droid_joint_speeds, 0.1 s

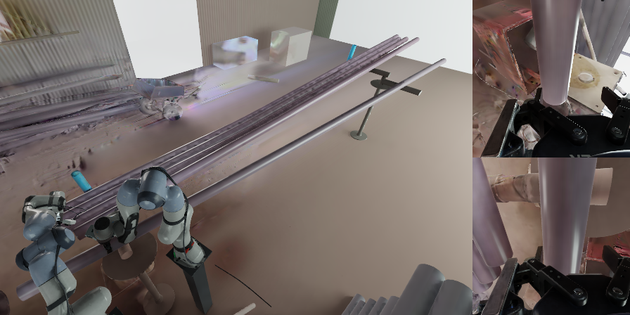R joints 12 -7 25 -157 -40 171 1, 363 18 -101, 38 9 -92, -90 28 -34, 88. L joints -10 50 -14 -66 37 65 -84, 562 238 -66, -53 63 -57, -62 17 77, 88. Camera -697 109 1242, 44 -60 -67, -81 -59 0

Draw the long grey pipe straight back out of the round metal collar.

done
